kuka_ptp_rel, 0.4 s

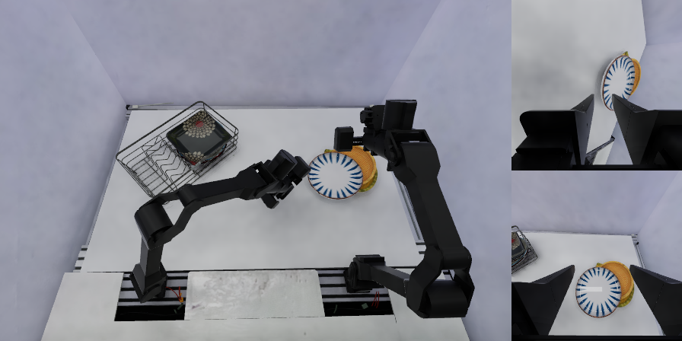R joints 0 69 73 -43 -1 -1, 353 -302 297, 78 2 -63, 3 -100 1, 85. L joints -56 114 80 -11 2 -88, 296 -137 108, 37 -60 -71, 38 -61 70, 27. Camera -103 3 852, 52 -1 -85, -2 -100 0

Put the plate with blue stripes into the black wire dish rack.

L: PTP_REL {A1 -2.36, A2 3.03, A3 2.70, A4 1.09, A5 -0.85, A6 -1.16}
L: GRIP(28.5)
